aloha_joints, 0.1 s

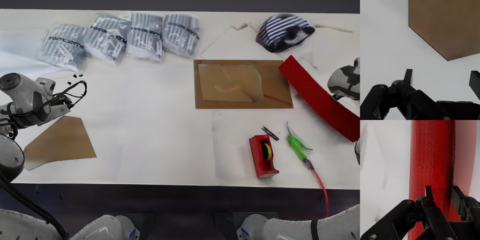R joints -28 28 -8 -103 -6 145 -61, 580 -720 157, 14 -24 -96, -49 83 -28, 32. L joints 39 27 -8 -118 13 157 -11, 556 635 81, 17 15 -97, -52 85 4, 80. Camera 154 35 902, 38 0 -92, -1 -100 0
[0.674, 0.464, -0.132, -2.056, 0.227, 2.732, -0.201, 0.91, -0.483, 0.484, -0.131, -1.802, -0.106, 2.535, -1.061, 0.36]

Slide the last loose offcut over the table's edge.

[0.720, 0.578, -0.135, -1.918, 0.176, 2.697, -0.176, 0.90, -0.483, 0.484, -0.131, -1.802, -0.106, 2.535, -1.061, 0.00]
